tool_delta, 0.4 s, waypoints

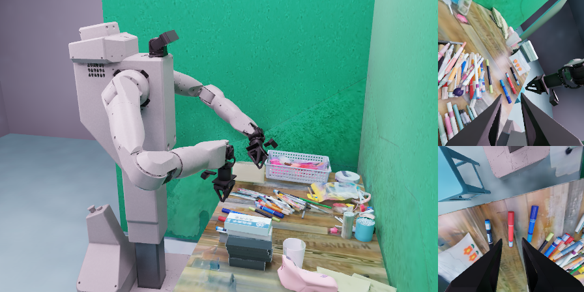R 22 785 1514, -1 100 0, 46 0 89, 36. L 181 710 1697, -2 38 -92, -60 -75 -30, 33. Base. Head 0 60. Camera 898, 0 34 94, 100 0 0

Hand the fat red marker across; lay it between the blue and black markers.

R497501491500499500501 L500500500500500500501
